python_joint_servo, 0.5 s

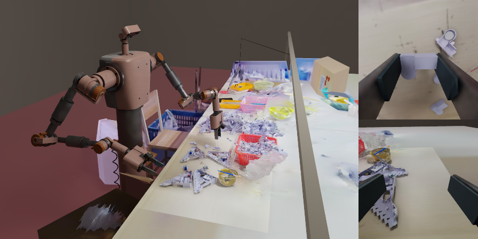R joints 60 -75 -80 -122 20 24 0, 370 -410 132, 94 0 -35, -1 -100 -1, 78. L joints -122 -82 138 -93 -26 103 -42, 520 240 66, 11 -3 -99, -14 -99 1, 41. Camera 942 -1679 895, -32 88 -34, 94 34 0
right.servo_j([1.048, -1.301, -1.389, -2.121, 0.341, 0.416, -0.005])
right.gripper.move(0.078)
left.servo_j([-2.125, -1.427, 2.401, -1.627, -0.453, 1.798, -0.728])
left.gripper.move(0.041)

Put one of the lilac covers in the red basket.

right.servo_j([1.051, -1.295, -1.387, -2.117, 0.345, 0.417, -0.003])
left.servo_j([-2.106, -1.394, 2.403, -1.726, -0.372, 1.730, -0.743])
left.gripper.move(0.030)
